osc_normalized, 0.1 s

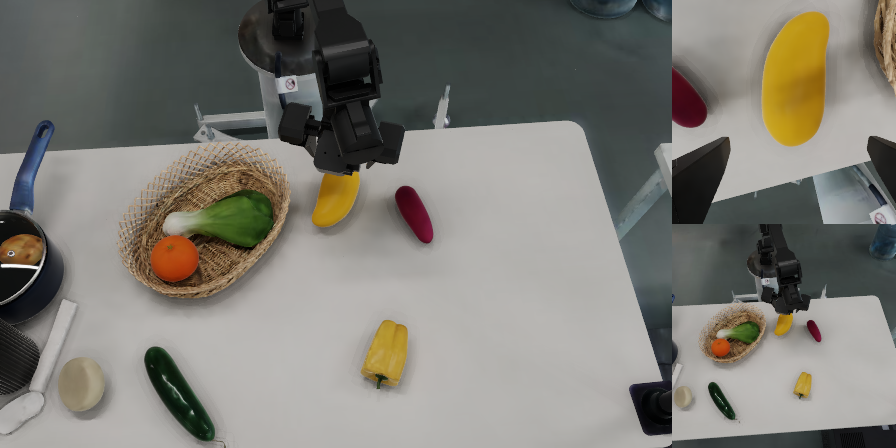R 402 109 123, -4 -1 -100, -23 -97 2, 86. Camera 962 103 964, -46 0 -89, 0 100 0

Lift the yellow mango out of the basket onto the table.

done
